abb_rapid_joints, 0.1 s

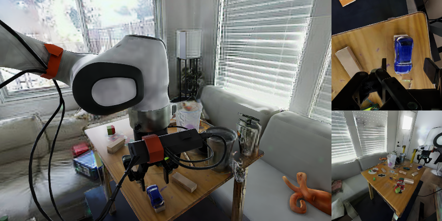R joints -6 -31 -17 -147 -11 118 -82, 348 -163 66, -1 -1 -100, -92 40 0, 58. Camera 127 -451 416, 63 67 -39, 72 -70 -4
MoveAbsJ [-6.1,-30.8,-17.2,-147.4,-10.7,118.1,-82.0], vmax, fine, tool0;
g_MoveTo 58.2;

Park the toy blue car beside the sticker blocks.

MoveAbsJ [-5.5,-31.0,-18.0,-147.7,-10.3,118.5,-83.0], vmax, fine, tool0;
g_MoveTo 58.5;
